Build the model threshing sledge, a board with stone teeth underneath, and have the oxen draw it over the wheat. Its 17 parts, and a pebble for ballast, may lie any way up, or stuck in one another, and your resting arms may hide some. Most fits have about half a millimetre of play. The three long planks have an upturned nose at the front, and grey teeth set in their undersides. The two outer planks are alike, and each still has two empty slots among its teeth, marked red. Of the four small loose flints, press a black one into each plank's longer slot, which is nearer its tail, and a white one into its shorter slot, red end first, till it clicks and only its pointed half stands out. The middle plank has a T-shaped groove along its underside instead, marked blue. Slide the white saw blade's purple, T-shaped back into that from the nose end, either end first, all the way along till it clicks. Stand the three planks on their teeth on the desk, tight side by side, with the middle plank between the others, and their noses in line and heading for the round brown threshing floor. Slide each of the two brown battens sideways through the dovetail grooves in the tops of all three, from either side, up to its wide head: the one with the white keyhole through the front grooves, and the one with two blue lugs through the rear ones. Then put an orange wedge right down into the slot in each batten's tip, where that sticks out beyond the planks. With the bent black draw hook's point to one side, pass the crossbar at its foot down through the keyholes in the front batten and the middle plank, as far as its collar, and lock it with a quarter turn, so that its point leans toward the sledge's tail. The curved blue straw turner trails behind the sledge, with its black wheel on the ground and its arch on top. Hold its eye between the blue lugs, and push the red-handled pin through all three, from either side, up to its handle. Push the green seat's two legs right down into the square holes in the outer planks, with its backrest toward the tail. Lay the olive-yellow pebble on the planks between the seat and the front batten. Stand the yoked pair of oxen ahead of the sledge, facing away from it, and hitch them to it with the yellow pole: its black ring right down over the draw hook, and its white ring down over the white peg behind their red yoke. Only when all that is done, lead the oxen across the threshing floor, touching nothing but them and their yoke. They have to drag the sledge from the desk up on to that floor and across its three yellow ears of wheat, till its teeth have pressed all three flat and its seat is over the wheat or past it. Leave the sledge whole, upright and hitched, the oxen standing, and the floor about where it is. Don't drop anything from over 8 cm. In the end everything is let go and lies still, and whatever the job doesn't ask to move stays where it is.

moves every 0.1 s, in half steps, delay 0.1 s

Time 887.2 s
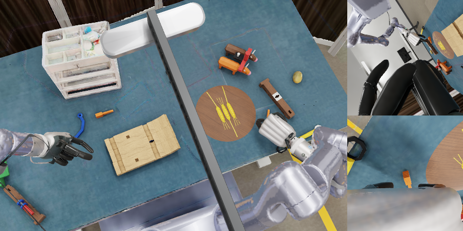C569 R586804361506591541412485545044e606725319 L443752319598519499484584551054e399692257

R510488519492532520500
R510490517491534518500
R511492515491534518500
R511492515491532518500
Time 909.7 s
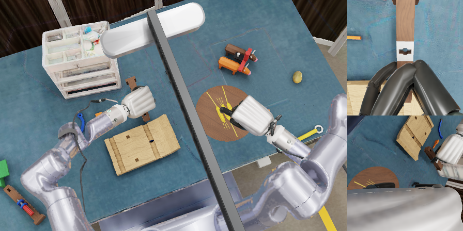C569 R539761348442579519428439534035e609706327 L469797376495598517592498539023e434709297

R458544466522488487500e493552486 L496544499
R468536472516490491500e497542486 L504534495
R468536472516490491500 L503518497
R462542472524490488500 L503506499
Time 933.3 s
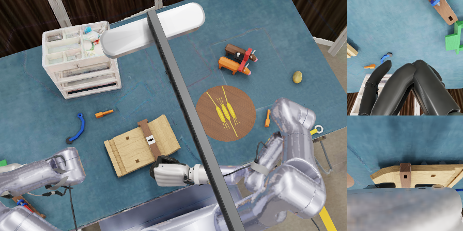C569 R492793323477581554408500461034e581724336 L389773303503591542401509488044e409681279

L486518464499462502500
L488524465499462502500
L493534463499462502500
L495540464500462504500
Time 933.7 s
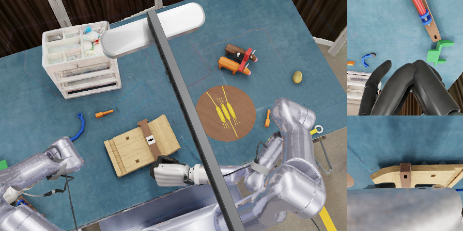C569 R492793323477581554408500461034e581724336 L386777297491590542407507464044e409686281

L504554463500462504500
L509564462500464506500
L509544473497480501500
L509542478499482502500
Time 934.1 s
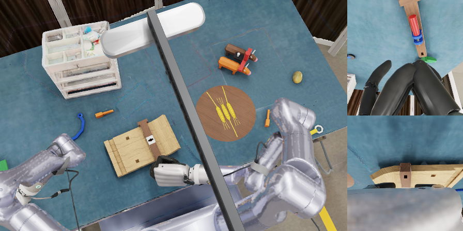C569 R492793323477581554408500461034e581724336 L387787291479590539417505445044e411697283

L504546478501476507500
L512552475499478504500
L509530484499488502500
L508524486501490503500
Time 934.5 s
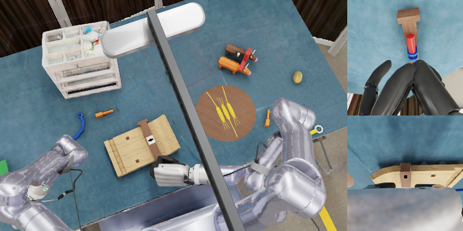C569 R492793323477581554408500461034e581724336 L388794288471588536425502434044e414704284

L503526486501488503500
L506526485499488502500
L504520489499490502500
L504518489499492502500
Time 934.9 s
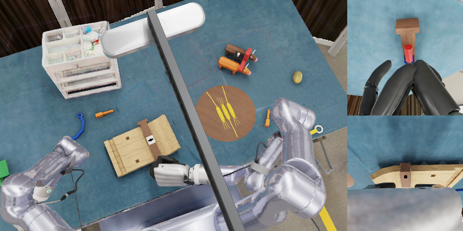C569 R492793323477581554408500461034e581724336 L388799286465587534431501427044e416708284

L504516491499494502500
L504516491500494500500
L503516493500494500500
L503514493499494502500
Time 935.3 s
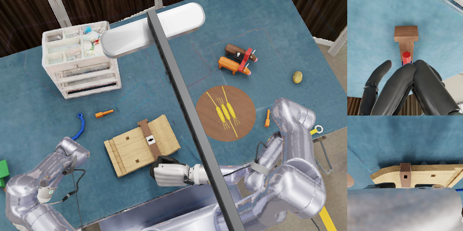C569 R492793323477581554408500461034e581724336 L389801284463587533434501425044e417711284

L504510495
L503504497
hold
hold
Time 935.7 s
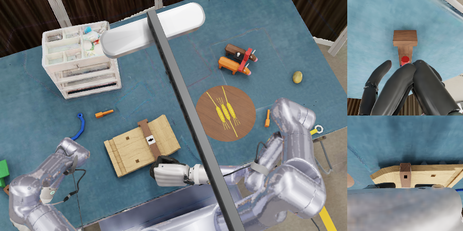C569 R492793323477581554408500461034e581724336 L389802284463587532435500424044e418713285

L499514502
L496524505
L498526506502500501500
L499522504
L497518503
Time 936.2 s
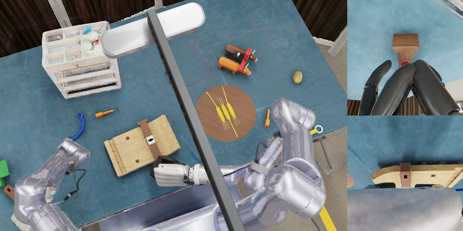C569 R492793323477581554408500461034e581724336 L388806285462587532436500424044e420715285

L494514504
L494514504
L499508504
hold
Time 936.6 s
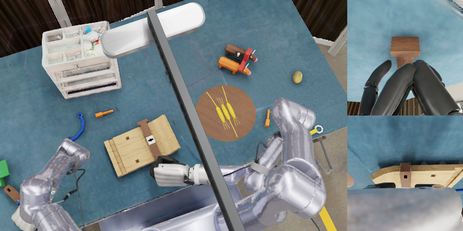C569 R492793323477581554408500461034e581724336 L387809285462587533435500424044e422717285

L499502502500500500482
L497504501500500500482
L499506502500500500482
L499506502500500500491
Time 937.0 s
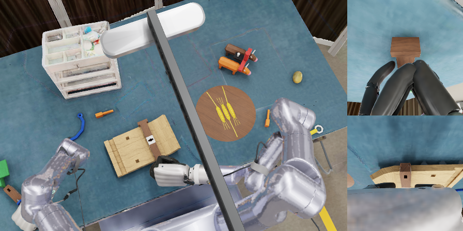C569 R492793323477581554408500461034e581724336 L387809285462587532436500423025e422718286

L500502500500502500478
L502500501500502500480
L502500501500500500481
L501500498500500500481
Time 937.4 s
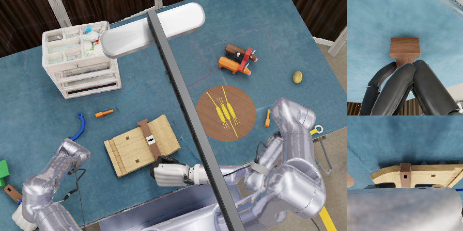C569 R492793323477581554408500461034e581724336 L387809286462587532435500424023e423718286

hold
hold
hold
hold
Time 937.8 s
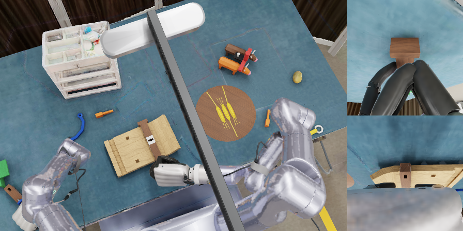C569 R492793323477581554408500461033e581724336 L387809286462587533435500424023e421716285

L500470500
L499438502500502500490
L496428511501518503490
L498434516501532503490
L501446518500538500490
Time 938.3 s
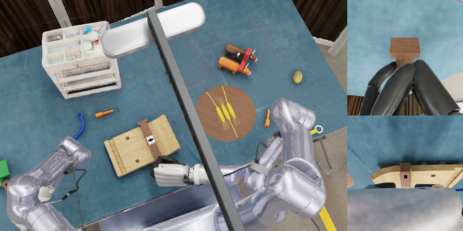C569 R492793323477581554408500461033e581724336 L389798287467586537426501432023e416709284

L499452519499540502490
L498460521499540502490
L500462522499540502490
L502466522502540501490
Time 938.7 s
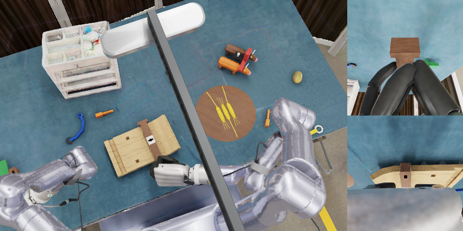C569 R492793323477581554408500461033e581724336 L389789291478587545410500456023e412701283

L503470520502540501490
L501474520499538502490
L503476520499538502490
L504480523502540501490
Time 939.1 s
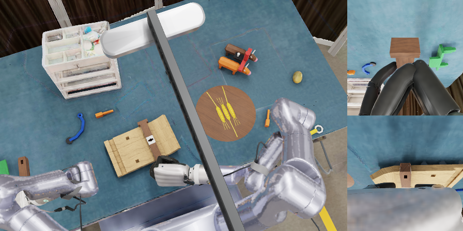C569 R492793323477581554408500461033e581724336 L390784295492586549401500483023e410695281

L502482522502540501490
L501486520499540502490
L503490520499540502490
L504492521500538500490
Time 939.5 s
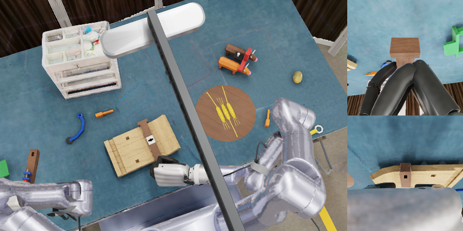C569 R492793323477581554408500461033e581724336 L392781301508586550401500516023e408690279

L503494519500538500490
L501496518502538501490
L501498518502538501490
L503498519499540502490
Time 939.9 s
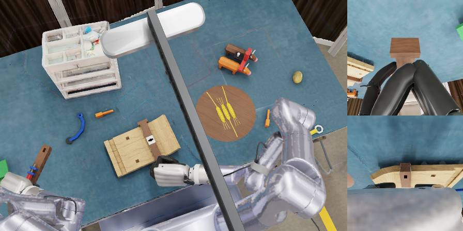C569 R492793323477581554408500461033e581724336 L392781304520586547408500540023e406687276

L503498519499540502490
L503500519500538500490
L501502518500538500490
L499504519501538503490
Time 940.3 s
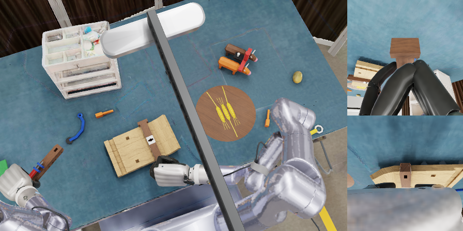C569 R492793323477581554408500461033e581724336 L394781308533586539424500565023e404683271

L499508519501538503490
L501514518499540502490
L500518517499540502490
L501524520499540502490
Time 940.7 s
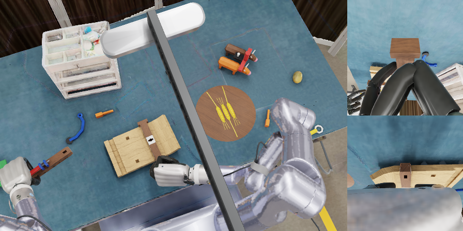C569 R492793323477581554408500461033e581724336 L395785313543586528448499585023e402682267

L501528518499540502490
L504536517499540502490
L504544517499540502490
L506548517499540502490
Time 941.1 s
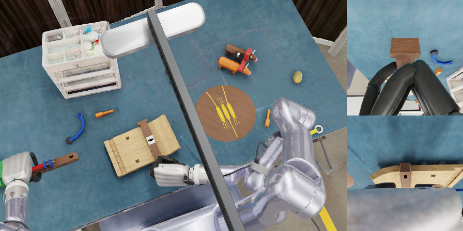C569 R492793323477581554408500461033e581724336 L395791318549586515474498597023e402687266

L506550517499540502490
L507548514497534501490
L505542509497528501490
L505534509499522502490
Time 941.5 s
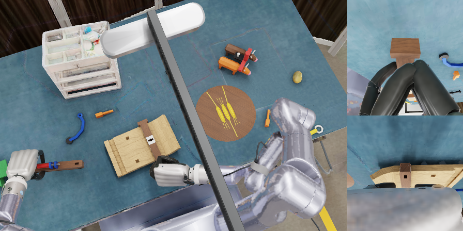C569 R492793323477581554408500461033e581724336 L396799320551586504494499600023e402694267

L504522506501514503490
L506518502
L502518501
L503518499
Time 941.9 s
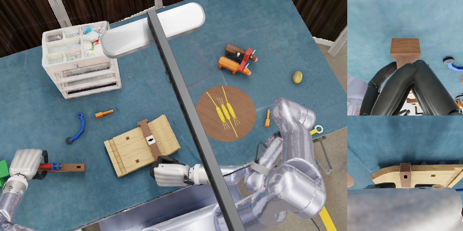C569 R492793323477581554408500461033e581724336 L396803321550587502500498600023e403700267

L504516501
L502516501
L502516501
L504512501
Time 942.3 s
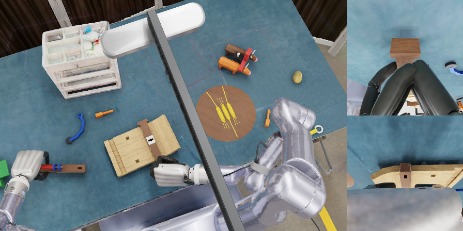C569 R492793323477581554408500461033e581724336 L396806321550587502500498600023e403703267

L504504501
hold
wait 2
L499508504
L497518503
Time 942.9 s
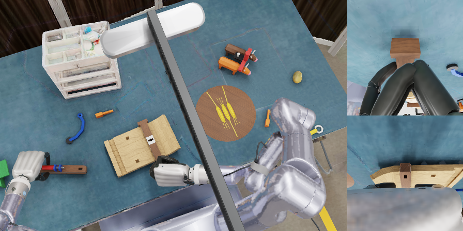C569 R492793323477581554408500461033e581724336 L396807321550587502500498600023e404705266

L500516500501500498514
L503508499
L502502501500500500511
L502500501500500500505
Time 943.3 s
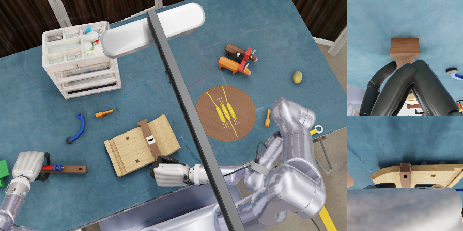C569 R492793323477581554408500461033e581724336 L396809321551586502500498600027e404707266

L500500500500500500512
L500500500500500500512
L500500500500500500507
hold
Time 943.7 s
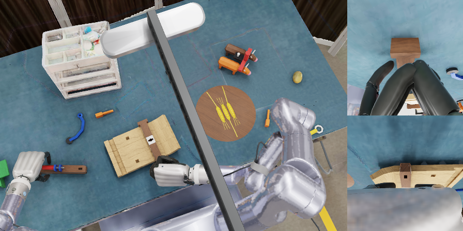C569 R492793323477581554408500461033e581724336 L396809321551586502500498600036e404707266

L494488500
L489478500
L482472501
L483474500
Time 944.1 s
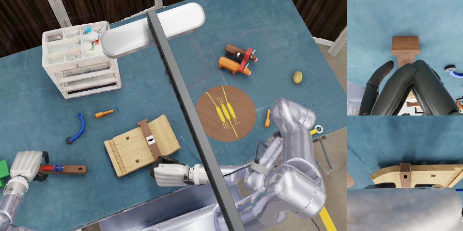C569 R492793323477581554408500461033e581724336 L394806321551586502500498600036e403705266

L489484500
L496494500
L500500500
hold
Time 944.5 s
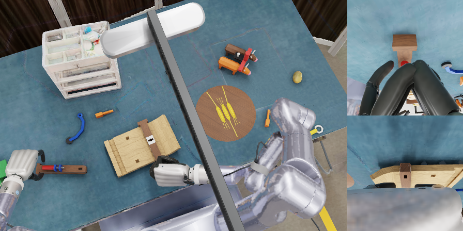C569 R492793323477581554408500461033e581724336 L393804321551586502500498600036e403702266

hold
L507496499498504510510
L512490498498506521510
L515482500499502525507
L514480497497500529500
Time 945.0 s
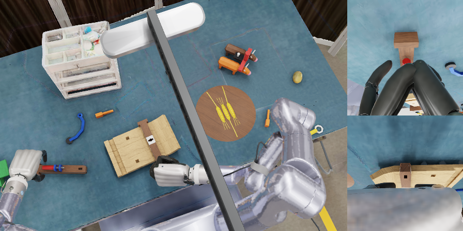C569 R492793323477581554408500461033e581724336 L394803320537593499504499600043e403698267

L517480496497498529500
L517482496497498529500
L516486493497498529500
L516488493499496530500
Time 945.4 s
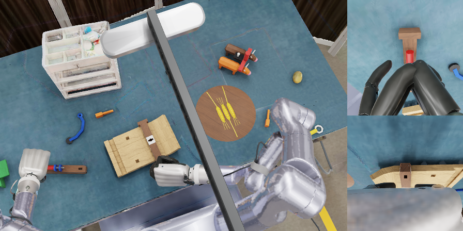C569 R492793323477581554408500461033e581724336 L397799319513599496504503600043e403694270

L516492491501496529500
L521496491502496527500
L513500494500498515500
L515504495503498514500
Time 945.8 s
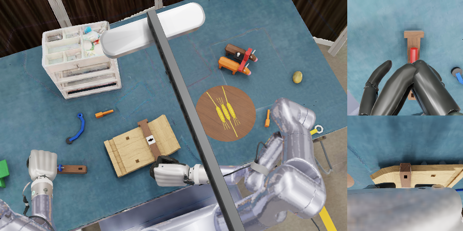C569 R492793323477581554408500461033e581724336 L399798317495600497502503600043e405699272

L507502492506498528500
L516508491505496515500
L513508494
hold
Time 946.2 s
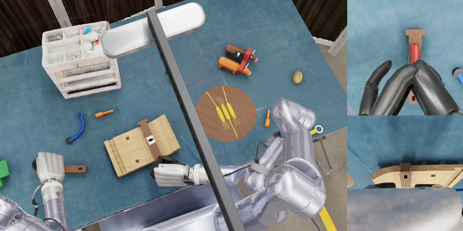C569 R492793323477581554408500461033e581724336 L400798316483598500500500600043e407705273

hold
hold
L527510509
L549518517
L560522522
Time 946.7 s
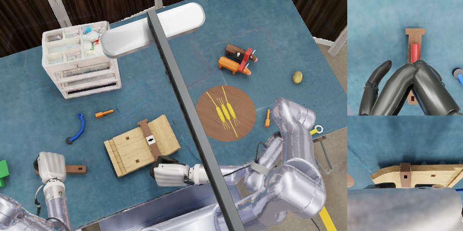C569 R492793323477581554408500461033e581724336 L404800318482598500500500600043e408708274

L536512512
L522516509
L516522509
L520526508
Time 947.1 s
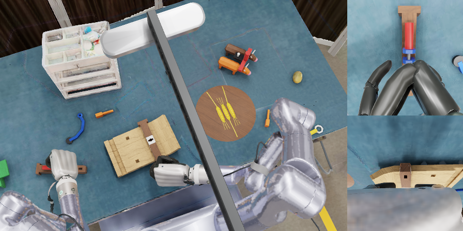C569 R492793323477581554408500461033e581724336 L410803320482598500500500600043e412713276

L517522507
L509512504
L504510501
L498512499
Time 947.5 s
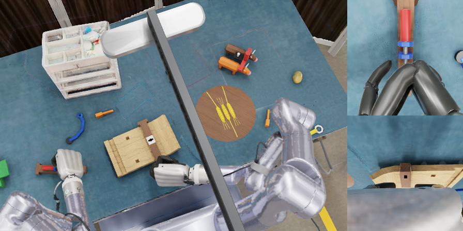C569 R492793323477581554408500461033e581724336 L412806321482598500500500600043e413716276

L498516499
L500514500
L501508498
L501504498
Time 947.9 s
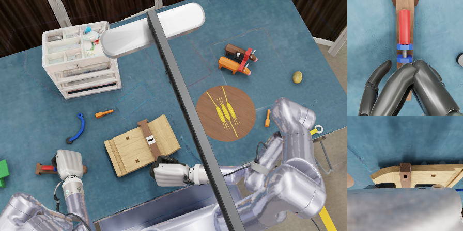C569 R492793323477581554408500461033e581724336 L412809321482598500500500600043e414718276

L500504500500502500482
L500506500501502498482
L501506498498500499483
L501504498498500499491
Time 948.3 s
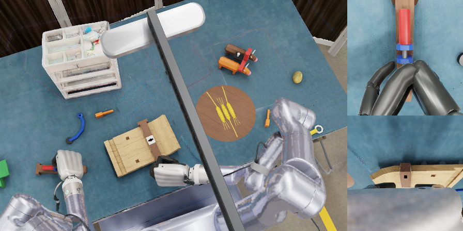C569 R492793323477581554408500461033e581724336 L411809321483598500500500600025e414718276

L502502501500500500478
L502500501500500500481
L502498501500500500481
L502498501500500500481
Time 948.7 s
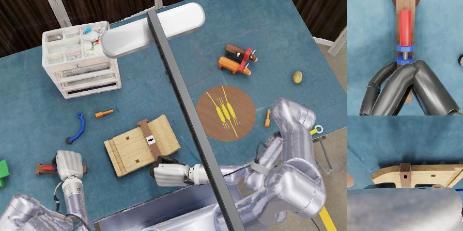C569 R492793323477581554408500461033e581724336 L411809321483598500500500600023e414718276

hold
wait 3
R472504489493496495500 L502480501
R444506478485492490500 L501462503
R431502472482490491500 L496452505
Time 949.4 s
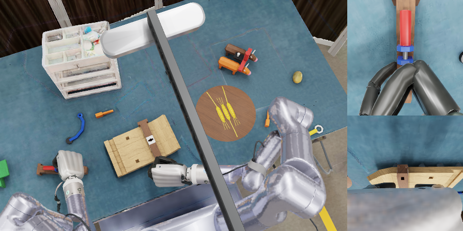C569 R487794321479584549409501459033e577723337 L413806320483599499500501600023e413715277

R434506471482490491500 L506458522496508500490
R435510470483492489500 L519466540489516500490
R436510472483492489500 L523468550489518500490
R440520478485500494500 L524470557492520499490
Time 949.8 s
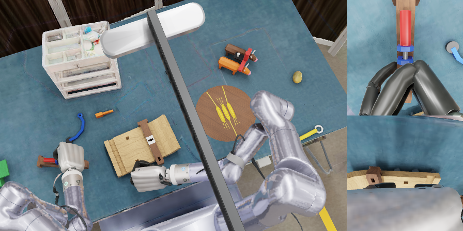C569 R472796315483592536412502453033e563722338 L416799328483598494511507599023e413703283

R442532488490508498500 L527474562492524499490
R449536486490512498500 L526476560494522500490
R468534494494506500500 L520476562496522499490
R487534499 L521476566497524497490
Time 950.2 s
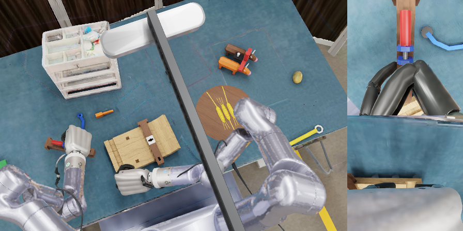C569 R464802313486594531409500458033e556726336 L422795338485598492525512596023e415694287

R497532503 L517476565499524497490
R497522501 L518478563501524496490
R495512507 L519478566501526496490
R496508509 L517480561501524498490
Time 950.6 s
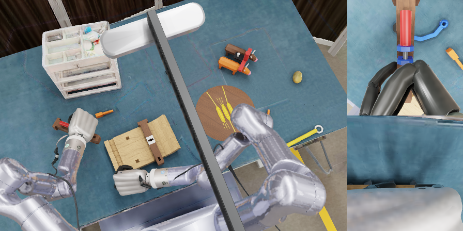C569 R463807315486594531409500458033e555729334 L427791351488599494542510590023e415687288

R497504503 L517488550503528499490
L520496542503534499490
L517506528506536500490
L519514518508536501490
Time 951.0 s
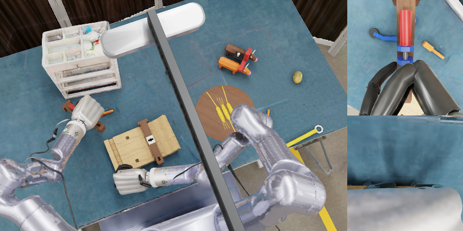C569 R463808315486594531409500458033e555729334 L431789361490599500561506579023e415688288

L520522508508536501490
L520524504508536501490
L522526500508536501490
Re490494503 L522526500508536501490
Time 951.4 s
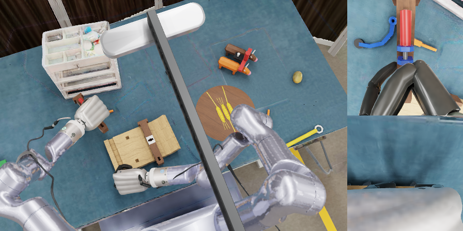C569 R462808315486594531409500458033e555729334 L435793362491599508579502562023e416697288

Re488494502 L524528499509536499490
L522528498509532499490
R503502503 L519524497506522500490
R503502503 L510520496502512501490
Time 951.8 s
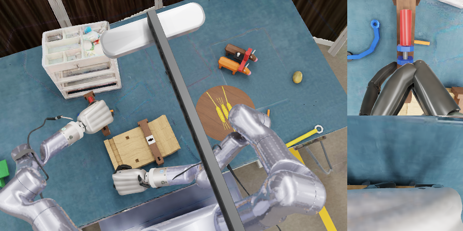C569 R462807315485594531409500458033e554728334 L439798363494599516590498544023e420709288

L503518497
L501518498
L501518496
L501518496500502500490
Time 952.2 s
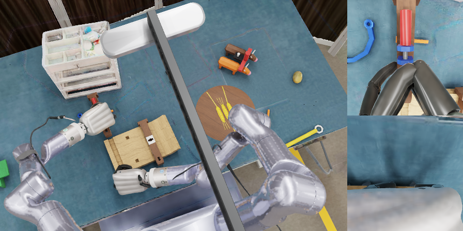C569 R462808315485594531409500458033e554728334 L440801363495599516591498542023e422715287

L501518496
L501512496
L501506496
hold
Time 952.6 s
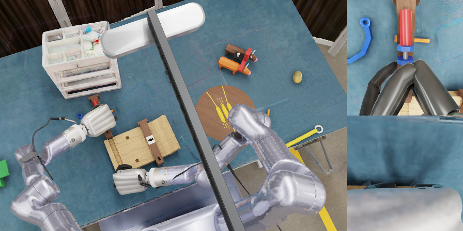C569 R462808315485594531409500458033e554728334 L440803362495599516591498541023e424719286

hold
L501502498
L503502497500498500490
L504500495
L501498496
